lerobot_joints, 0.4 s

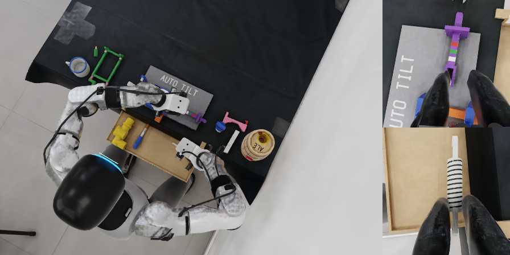R joints -69 -70 99 -10 42 14 25, 221 -107 4, 4 49 -87, 100 -5 2, 14. L joints -72 36 -63 9 -39 49 -30, 323 -12 78, 18 -52 -84, -97 -23 -7, 20. Camera 101 -177 1220, 16 9 -98, 49 -87 0
{"right_j1.pos": -68.9, "right_j2.pos": -69.5, "right_j3.pos": 98.6, "right_j4.pos": -10.1, "right_j5.pos": 42.4, "right_j6.pos": 13.5, "right_j7.pos": 24.7, "right_grip.pos": 18, "left_j1.pos": -72.4, "left_j2.pos": 35.6, "left_j3.pos": -62.7, "left_j4.pos": 8.5, "left_j5.pos": -38.9, "left_j6.pos": 49.4, "left_j7.pos": -30.4, "left_grip.pos": 26}

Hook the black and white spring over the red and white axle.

{"right_j1.pos": -68.9, "right_j2.pos": -69.5, "right_j3.pos": 98.6, "right_j4.pos": -10.1, "right_j5.pos": 42.4, "right_j6.pos": 13.5, "right_j7.pos": 24.7, "right_grip.pos": 0, "left_j1.pos": -57.3, "left_j2.pos": 37.3, "left_j3.pos": -44.7, "left_j4.pos": -16.2, "left_j5.pos": -52.1, "left_j6.pos": 70.7, "left_j7.pos": 2.9, "left_grip.pos": 26}
